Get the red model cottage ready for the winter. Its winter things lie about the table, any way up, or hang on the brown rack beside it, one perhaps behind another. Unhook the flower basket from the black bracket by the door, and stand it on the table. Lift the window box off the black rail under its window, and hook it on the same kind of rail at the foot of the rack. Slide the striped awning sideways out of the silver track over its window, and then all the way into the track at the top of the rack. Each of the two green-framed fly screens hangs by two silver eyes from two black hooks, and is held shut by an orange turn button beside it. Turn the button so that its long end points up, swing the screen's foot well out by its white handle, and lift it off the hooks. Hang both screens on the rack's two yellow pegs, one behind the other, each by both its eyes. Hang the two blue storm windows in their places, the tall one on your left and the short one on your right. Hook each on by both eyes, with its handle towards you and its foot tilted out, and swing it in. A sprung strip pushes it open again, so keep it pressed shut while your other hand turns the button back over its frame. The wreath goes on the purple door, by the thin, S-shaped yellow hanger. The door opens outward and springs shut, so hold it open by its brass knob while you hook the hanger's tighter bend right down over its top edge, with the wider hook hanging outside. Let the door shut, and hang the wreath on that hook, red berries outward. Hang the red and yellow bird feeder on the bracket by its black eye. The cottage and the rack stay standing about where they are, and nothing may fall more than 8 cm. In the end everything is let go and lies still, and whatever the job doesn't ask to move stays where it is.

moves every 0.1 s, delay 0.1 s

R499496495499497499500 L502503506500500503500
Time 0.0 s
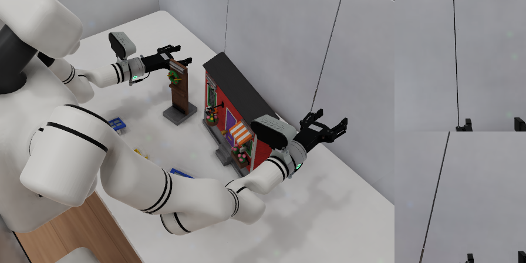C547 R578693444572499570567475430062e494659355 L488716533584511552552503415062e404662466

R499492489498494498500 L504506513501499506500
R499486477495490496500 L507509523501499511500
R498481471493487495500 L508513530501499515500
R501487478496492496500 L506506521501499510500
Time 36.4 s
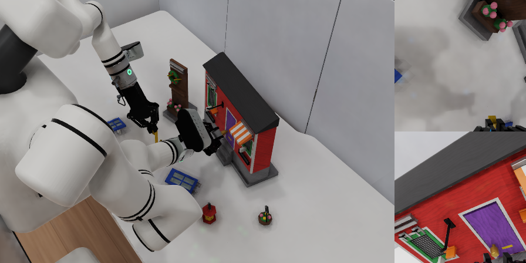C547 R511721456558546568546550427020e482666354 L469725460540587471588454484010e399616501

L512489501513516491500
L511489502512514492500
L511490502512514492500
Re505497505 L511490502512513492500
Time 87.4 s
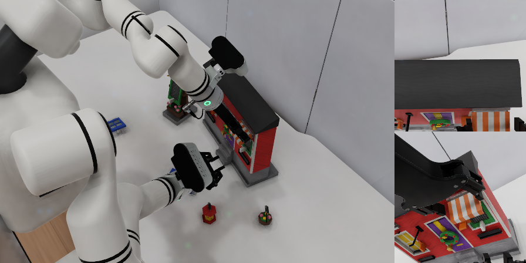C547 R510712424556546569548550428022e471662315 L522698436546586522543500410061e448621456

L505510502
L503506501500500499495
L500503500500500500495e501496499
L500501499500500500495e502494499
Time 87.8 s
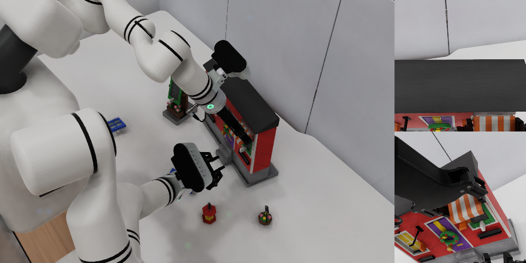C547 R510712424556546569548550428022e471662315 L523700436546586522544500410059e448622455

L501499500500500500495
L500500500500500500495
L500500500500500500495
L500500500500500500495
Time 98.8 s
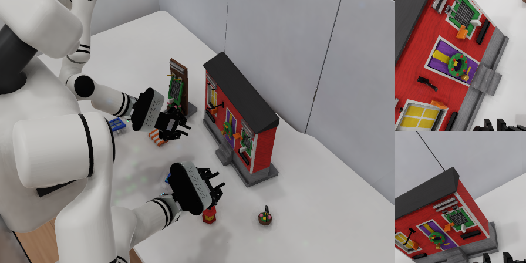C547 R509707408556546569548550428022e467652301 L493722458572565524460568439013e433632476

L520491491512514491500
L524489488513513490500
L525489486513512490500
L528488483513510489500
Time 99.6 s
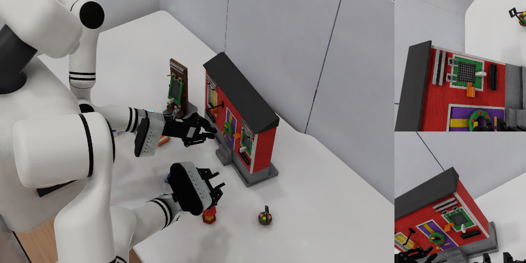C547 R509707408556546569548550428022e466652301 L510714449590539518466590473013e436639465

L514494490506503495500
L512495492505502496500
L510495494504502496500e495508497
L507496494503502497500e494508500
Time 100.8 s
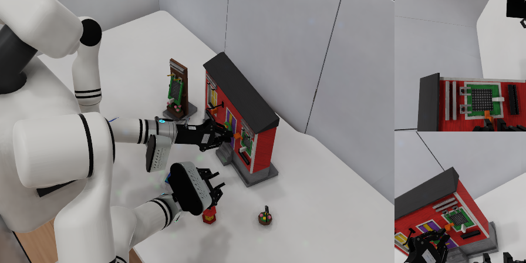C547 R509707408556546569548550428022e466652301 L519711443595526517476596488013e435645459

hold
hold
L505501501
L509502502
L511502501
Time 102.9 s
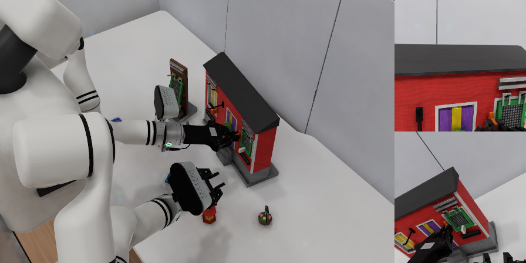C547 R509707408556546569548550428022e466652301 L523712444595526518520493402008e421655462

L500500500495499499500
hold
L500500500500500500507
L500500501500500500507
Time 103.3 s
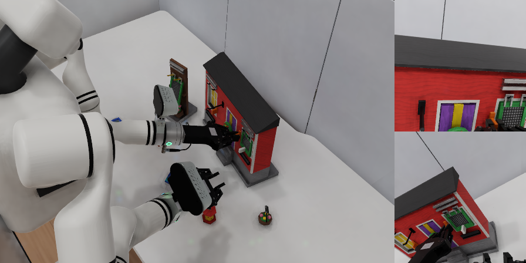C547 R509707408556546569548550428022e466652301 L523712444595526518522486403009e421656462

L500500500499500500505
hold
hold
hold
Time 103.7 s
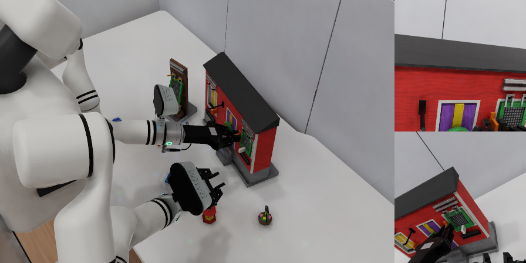C547 R509707408556546569548550428022e466652301 L523712444595526518522486403014e420656462

L496499499
L494499499
L495499500
L494498500
L493498499
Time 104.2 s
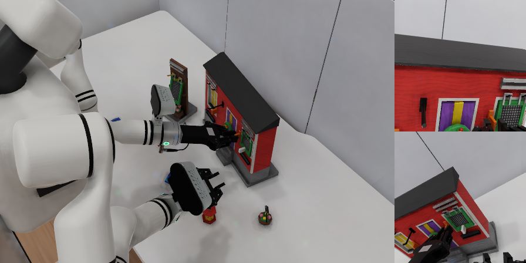C547 R509707408556546569548550428022e466652301 L521712444595526517522485403014e420656463

L493498499
L495499500
L497499501
hold
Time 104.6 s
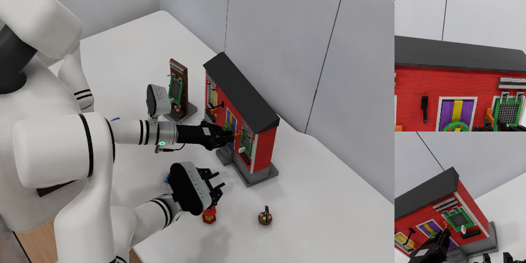C547 R509707408556546569548550428022e466652301 L519711443595526517521485403014e419656464

hold
hold
hold
L498498499500500502500
L497496498500500504500
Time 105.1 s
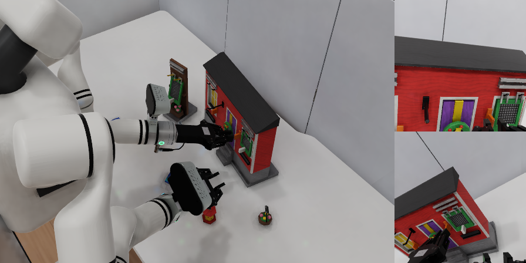C547 R509707408556546569548550428022e466652301 L519711443595526517521486403014e419656465

L496494496498499508506
L495492494497498511506
L497494491495497514500
L499498490495496516500
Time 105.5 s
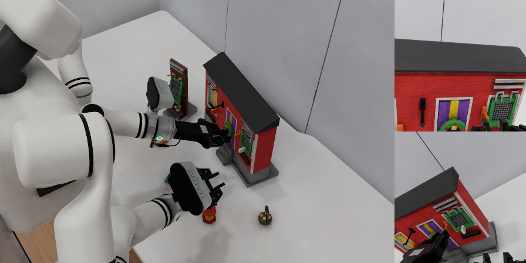C547 R509707408556546569548550428022e466652301 L516709441590539518525488404020e421653468

L504501488496494515500
L506503488498493513500
L505503489498496509500
L504503493499496507500e520487486
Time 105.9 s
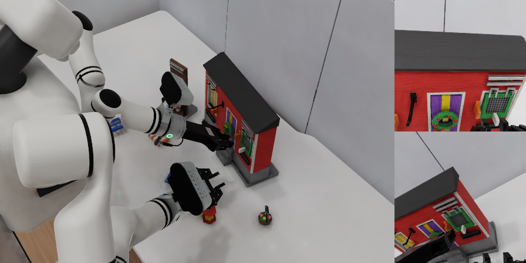C547 R509707408556546569548550428022e466652301 L517710438579557523534490407020e429648464

L504504496501496507500e522485484
L506502492502497507500
L505503494501497507500
L504503494501497506500
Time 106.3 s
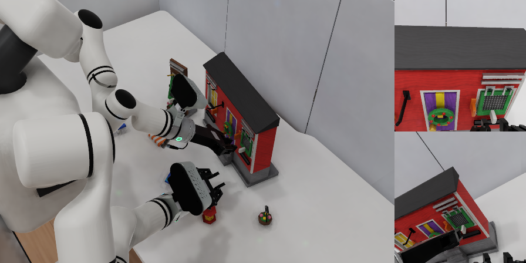C547 R509707408556546569548550428022e466652301 L519712436571565528540496408020e436644458

L504503496502496506500
L503502496501498503500e512488487
L501500497e508490496
hold
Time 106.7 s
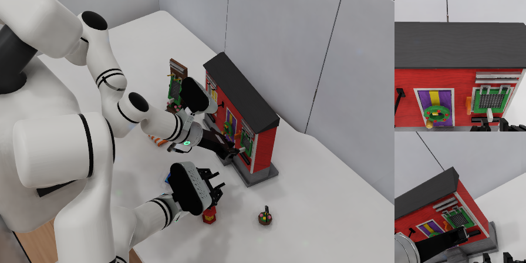C547 R509707408556546569548550428022e466652301 L520713435566569532544499410020e439641452

hold
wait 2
L504503500
L507507501
L507509502
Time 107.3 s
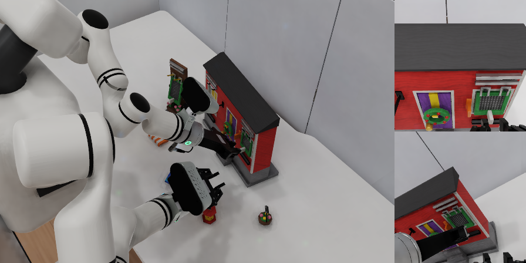C547 R509707408556546569548550428022e466652301 L521714435566568532544500410020e440640452

L507508502e506493493
L507508503e507491493
L509506503
L505504502501499500495
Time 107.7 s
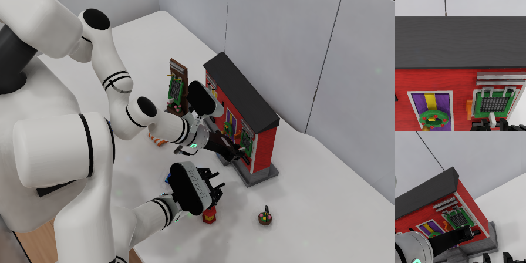C547 R509707408556546569548550428022e466652301 L524717436566568531544499410020e442639450

L501502499500499500495
L500500498500500500495
L500500500500500500495
L500500500500500500495
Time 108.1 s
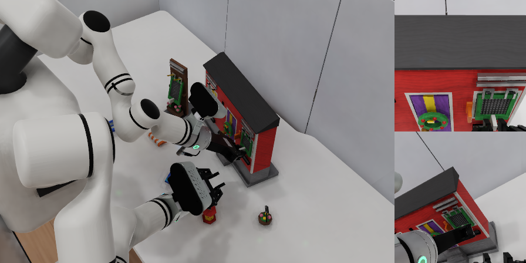C547 R509707408556546569548550428022e466652301 L525718437566568532544500410014e442639449

L500500500500500500495
L500500500500500500495
L500500500500500500495
L500500500500500500495
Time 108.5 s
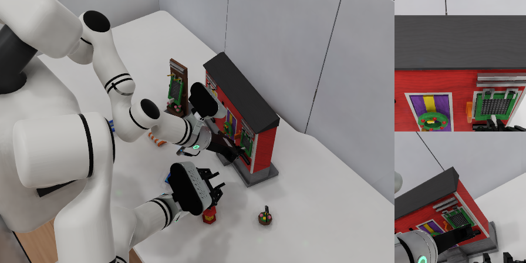C547 R509707408556546569548550428022e466652301 L525718437566568532544500410005e442638449

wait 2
L499500500499500502508
L498499499498500504500
L496498499496500508500
L494498497494501511500e510477508
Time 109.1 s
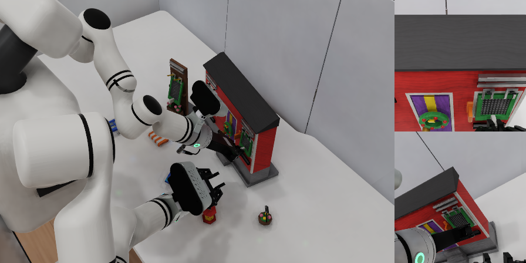C547 R509707408556546569548550428022e466652301 L524718437563572531544501410006e443637450

L493497496492500513500e511473507
L492496496493500515500
L492495495492499514500
L493495495492499513500
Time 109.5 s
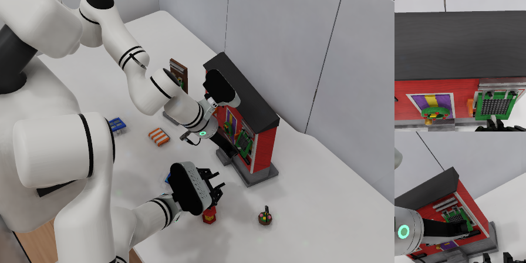C547 R509707408556546569548550428022e466652301 L521717435548585523543501410006e446629452

L495496496494499510500
L496497497496498507500
L498497498498499504500e504489496
L499497498e503490499
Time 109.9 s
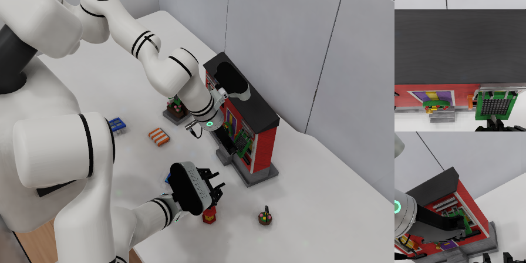C547 R509707408556546569548550428022e466652301 L519715434536592518544500410006e448625451

L500496498
L500496498
L498497498
L497497498
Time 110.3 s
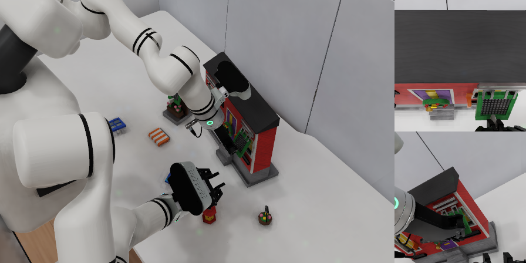C547 R509707408556546569548550428022e466652301 L518714434535592517544500410006e448623451

L494498497
L493498497
L488500500501500500500e501492506
L485501504501498501500e501491507
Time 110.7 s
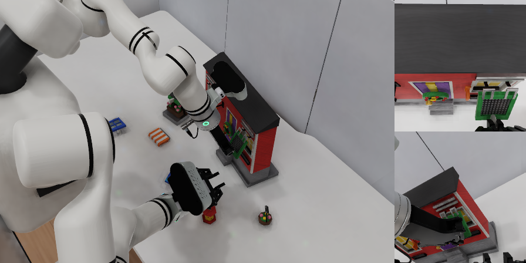C547 R509707408556546569548550428022e466652301 L516714433535592518545500411006e448622452

L478502511503496502500
L473504517504493501500
L478504516504495501500
L479503518504496500500
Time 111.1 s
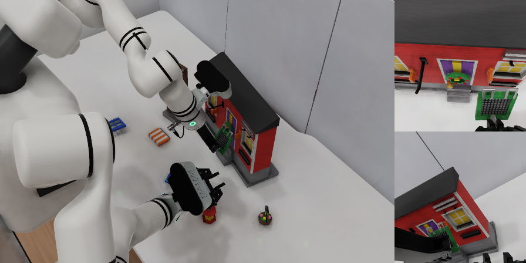C547 R509707408556546569548550428022e466652301 L507715437532592524552504415006e448620456

L477502522504494499500
L473504526504494500500e496495514
L475502526503495499500e495493517
L475501527503496499500
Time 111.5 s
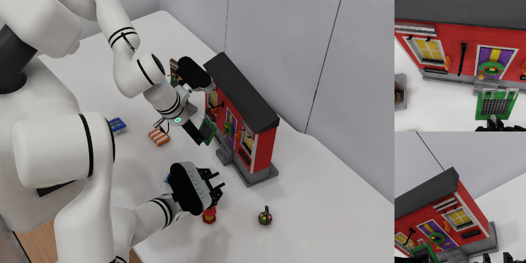C547 R509707408556546569548550428022e466652301 L497716446531590531559507420006e446620461

L476501528503496498500
L477501529502496498500
L478501530501496498500
L479500531501496498500
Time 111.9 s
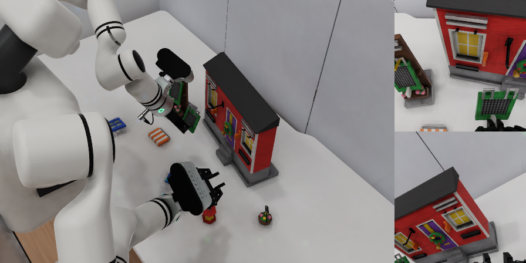C547 R509707408556546569548550428022e466652301 L488717457532588535565507424006e442619470

L479500531500497499500
L480501532499497499500
L481501532498497499500
L483501528497498499500
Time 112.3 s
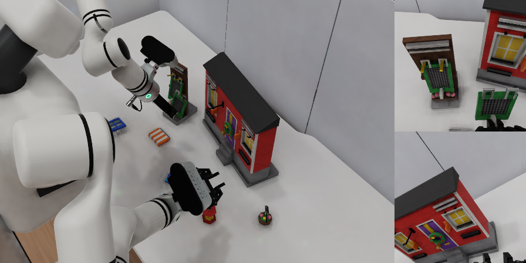C547 R509707408556546569548550428022e466652301 L480717469532587537569505427006e435617480

L486501524497498500500
L488502520e485489515
L491501516498499500500e488490511
L493501512
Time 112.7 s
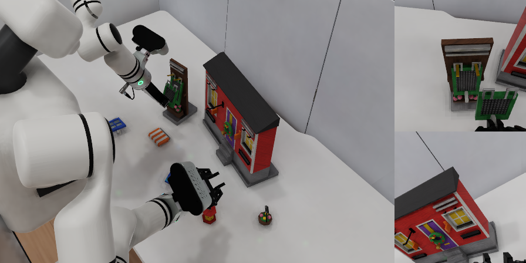C547 R509707408556546569548550428022e466652301 L475717479532588534571502429006e427614488

L496500507
L496501505498500501500
L497501505
L496500507
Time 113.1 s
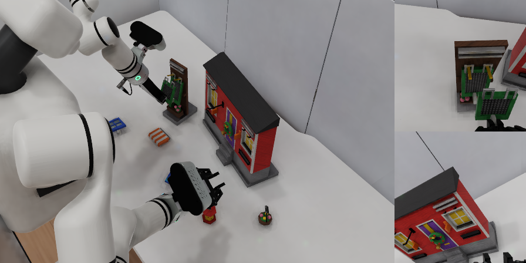C547 R509707408556546569548550428022e466652301 L473717482532589533571501429006e424612491

L496500506499499500500
L496501507498499501500
L496501507
L498500505
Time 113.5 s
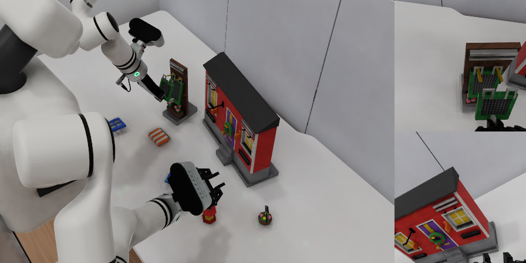C547 R509707408556546569548550428022e466652301 L472718485531590532571500430006e422611493

hold
hold
hold
hold
hold
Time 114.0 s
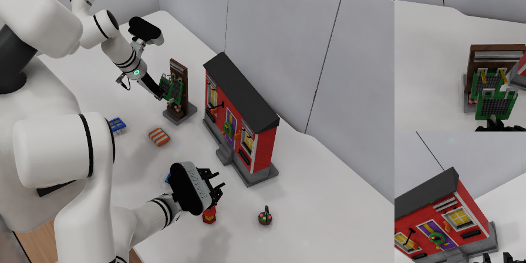C547 R509707408556546569548550428022e466652301 L471718485531590531572500430006e421611493

hold
L502502502
L504503504
L505504505
L505505505
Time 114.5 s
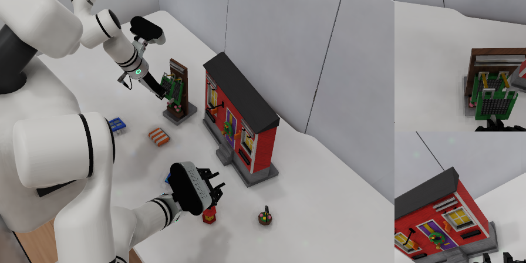C547 R509707408556546569548550428022e466652301 L473718487531590532572500430006e421611493

L504503503
L503502500
L502501498
L502501498
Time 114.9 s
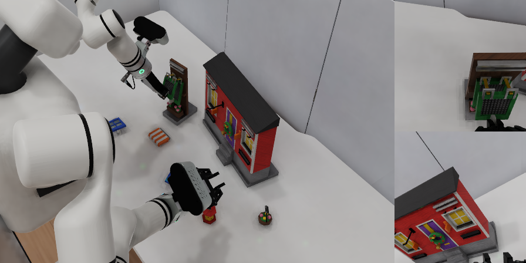C547 R509707408556546569548550428022e466652301 L474719488530590532572500431006e421611493

L500501501
L499501503
L499500503
hold
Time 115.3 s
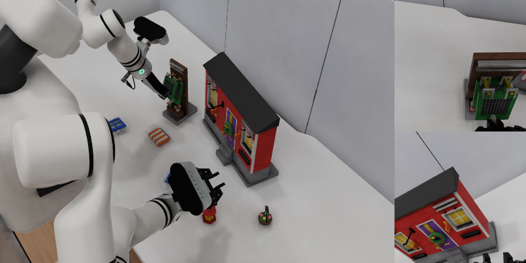C547 R509707408556546569548550428022e466652301 L474720489530590531572500430006e421611493

L503501502
L505503503
L504502501
L502503500502500498500
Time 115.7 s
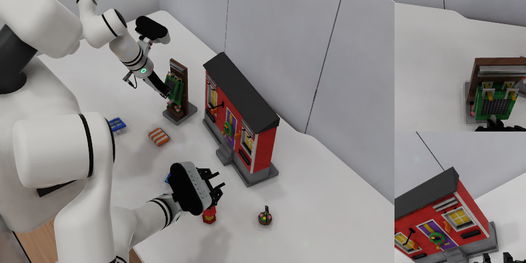C547 R509707408556546569548550428022e466652301 L475720490530590532572500430006e421612493

L503503501504500496500
L501504501504501497500
L501504500504501497500
L500502500
